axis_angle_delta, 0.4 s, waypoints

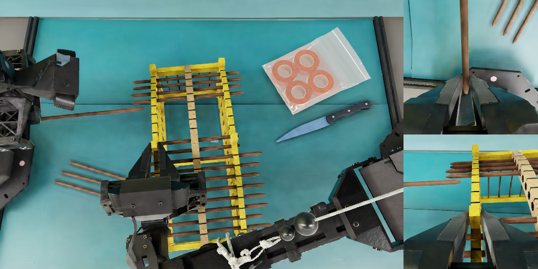R -4 85 190, 94 11 -31, 10 -99 -4, 9. L 58 296 169, -1 2 -100, -99 -11 1, 4. Camera -135 6 694, 29 1 -96, 0 -100 -1

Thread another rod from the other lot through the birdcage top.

right position: -0.1 -0.1 -1.4; rotation: -0.98 0.19 -0.05 2.0; gripper: 0.0
left position: -0.1 -0.3 0.1; rotation: -0.30 -0.15 -0.94 0.5; gripper: 0.0
